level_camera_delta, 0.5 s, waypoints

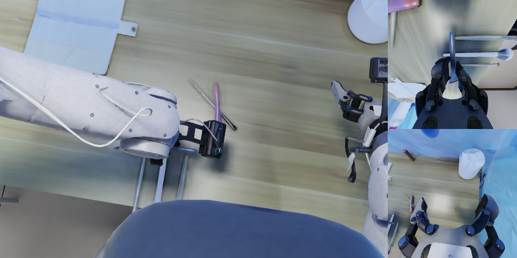R 308 825 216, 0 58 82, 100 2 -2, 121. L -61 976 122, 3 100 -1, -15 -1 -99, 10. Camera 1030, 0 99 16, 100 0 0

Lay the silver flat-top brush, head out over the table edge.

L451501467498413496490
